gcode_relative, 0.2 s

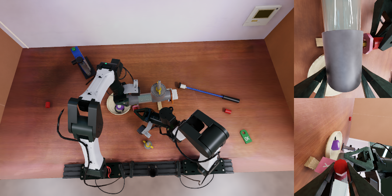R 273 67 80, 42 88 -25, -3 28 96, 23. L 338 122 76, -24 -27 -93, -96 -9 27, 58. Camera 37 15 903, 35 0 -94, -4 -100 -1

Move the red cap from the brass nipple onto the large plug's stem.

T1 G91 G1 X-2.5 Y-2.5 Z1.8 A0.1 B-0.1 C-0.3 S10.8
T2 G91 G1 X0.0 Y-0.2 Z0.4 A0.0 B0.0 C0.0 S46.9
